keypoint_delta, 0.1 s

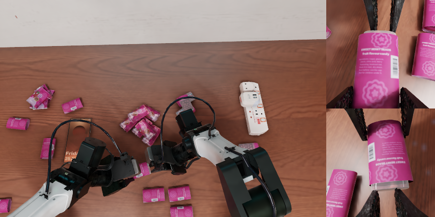R -24 856 187, -75 61 -26, -29 6 96, 17. L -103 849 168, 60 78 18, 30 -1 -95, 42. Camera 920, 0 91 42, 100 0 0

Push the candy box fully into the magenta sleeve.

R499498502500499495498499504 L500500500499500505502500494
